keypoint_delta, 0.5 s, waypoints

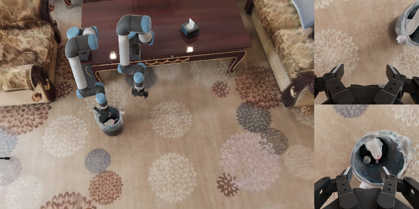R -445 2000 965, 0 100 0, -74 0 67, 55. L -148 1917 1087, -1 100 -7, -98 0 22, 80. Camera 2444, 0 88 47, 100 0 0

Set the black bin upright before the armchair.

R558585477501501495501501509 L610467528506499515497501517
